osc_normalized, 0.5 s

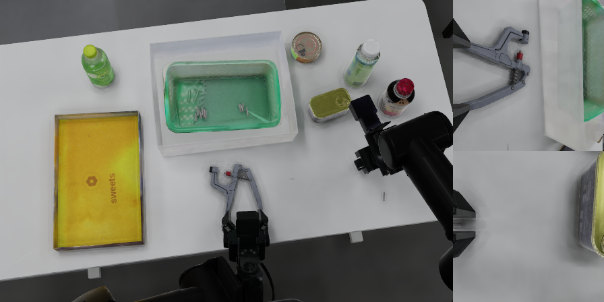R 472 -335 19, 10 3 -99, 32 -95 0, 17. L 362 -33 30, 77 -3 -64, -4 -100 1, 62. Camera 144 24 1368, 27 -2 -96, -7 -100 0

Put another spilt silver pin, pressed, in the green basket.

[0.010, 0.005, -0.017, 0.000, -0.003, -0.002, 0.71, -0.001, -0.001, 0.032, 0.000, 0.000, 0.000, -0.20]
